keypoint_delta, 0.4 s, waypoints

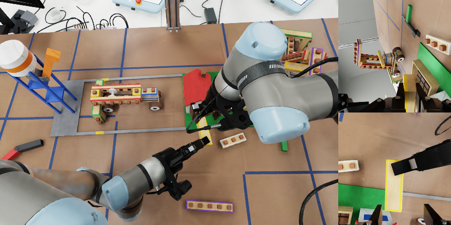R 76 598 247, -22 98 -3, -94 -22 -25, 55. L 76 668 197, 79 33 52, -37 93 -1, 16. Camera 828, -5 91 41, 100 5 0

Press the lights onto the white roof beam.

R501500500503502500494500497 L494499505510472504495501504
